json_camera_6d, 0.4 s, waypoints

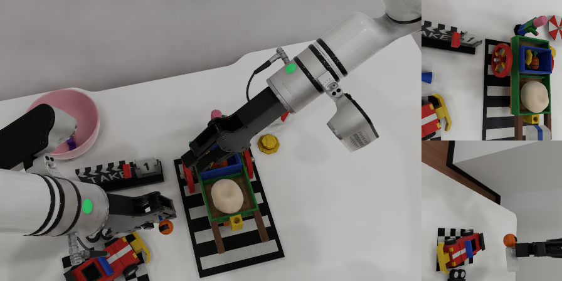R -16 25 588, -76 59 26, -46 -20 -87, 30. L -75 105 593, 44 21 87, 84 -43 -32, 32. Camera 804, 0 -46 -89
{"right": {"position": [-0.016, 0.025, 0.588], "rotation": [0.457, 0.783, -0.422, -0.455, -0.202, -0.867], "gripper": 0.030}, "left": {"position": [-0.075, 0.105, 0.593], "rotation": [-0.310, -0.877, 0.367, 0.844, -0.432, -0.319], "gripper": 0.032}}

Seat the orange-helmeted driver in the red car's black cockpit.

{"right": {"position": [-0.016, 0.025, 0.588], "rotation": [0.457, 0.783, -0.422, -0.455, -0.202, -0.867], "gripper": 0.030}, "left": {"position": [-0.072, 0.104, 0.581], "rotation": [-0.250, -0.907, 0.338, 0.854, -0.371, -0.364], "gripper": 0.000}}
